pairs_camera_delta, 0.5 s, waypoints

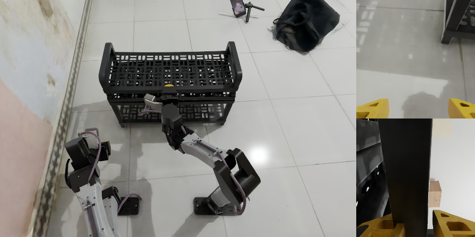R -36 -123 819, -3 -88 48, 1 -48 -88, 18. L -334 110 837, -14 -32 94, 99 -14 9, 47. Camera 940, 2 -51 -86

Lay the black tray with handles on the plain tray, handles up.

R: position x=+0 y=+1 z=+1 rotation rx=-1.0 ry=-0.1 rz=+0.5 grip=+30 | L: position x=+0 y=+1 z=+1 rotation rx=+0.0 ry=-0.2 rz=+0.0
